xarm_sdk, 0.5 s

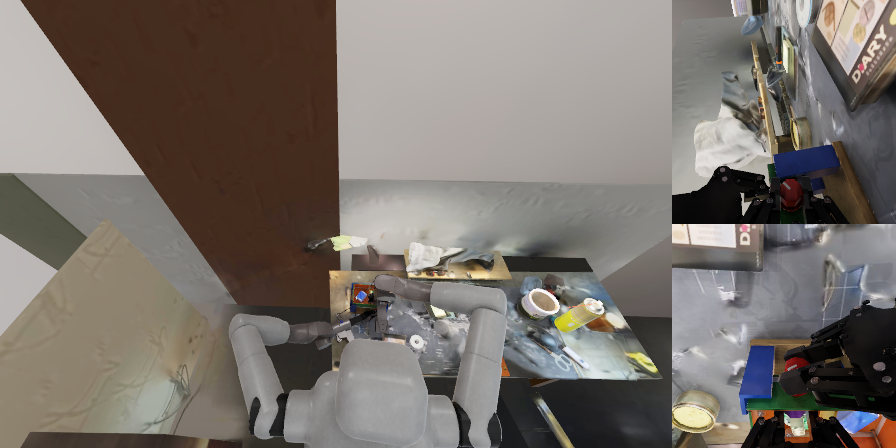R 445 -82 84, 22 -2 -97, 5 100 -1, 19. L 401 -80 75, 44 -88 -17, -2 18 -98, 19. Camera -63 66 1197, 65 3 -76, 4 -100 -1
right.set_servo_cartesian([445.1, -82.3, 83.7, -179.6, 12.9, 177.4])
right.set_gripper_position(235)
left.set_servo_cartesian([401.1, -79.7, 74.6, -99.9, 3.3, -154.0])
left.set_gripper_position(225)

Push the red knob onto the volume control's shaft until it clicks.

right.set_servo_cartesian([445.1, -81.8, 83.7, -179.6, 12.9, 177.4])
right.set_gripper_position(0)
left.set_servo_cartesian([408.4, -81.8, 75.3, -98.1, 6.1, -150.8])
left.set_gripper_position(0)
